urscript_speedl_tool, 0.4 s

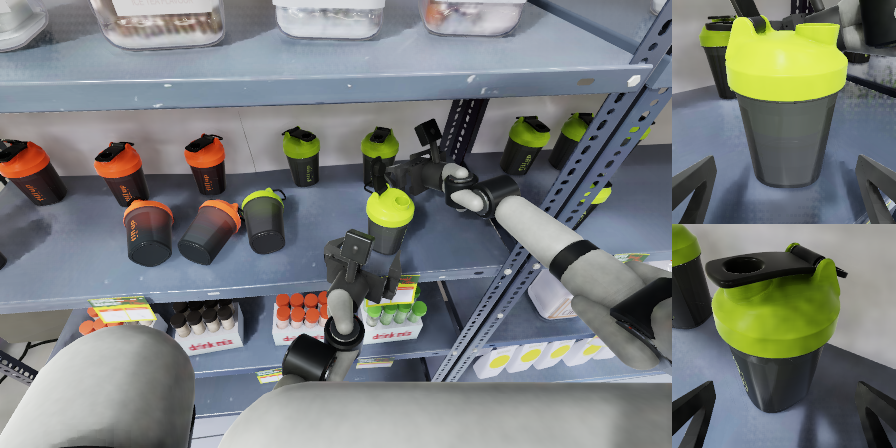R 152 452 627, -57 33 76, 80 -1 60, 89. L 77 470 398, 46 4 89, 89 0 -46, 89. Base. Camera 532, 1 72 70, 100 -1 0

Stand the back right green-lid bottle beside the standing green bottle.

speedl(in_tool([-0.022, -0.015, 0.099, 0.04, -0.06, -0.01]), a=5) # right
rq_move(0) # right
speedl(in_tool([0.000, 0.000, 0.000, 0.00, 0.00, 0.00]), a=5) # left
rq_move(0) # left
set_base([0.000, 0.000, 0.000])
